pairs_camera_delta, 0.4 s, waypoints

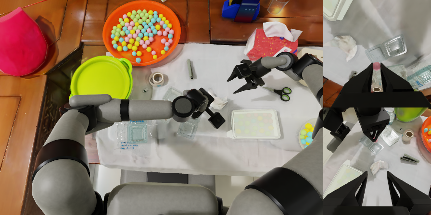R 267 -81 807, -59 46 66, -38 -88 28, 49. L 134 7 842, 8 25 96, -72 68 -12, 19. Camera 907, -4 -28 -96

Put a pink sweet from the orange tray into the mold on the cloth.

R: position x=+0 y=+0 z=+0 grip=+1 | L: position x=+6 y=+25 z=+40 rotation rx=-1.2 ry=-0.6 rz=+5.3 grip=-12
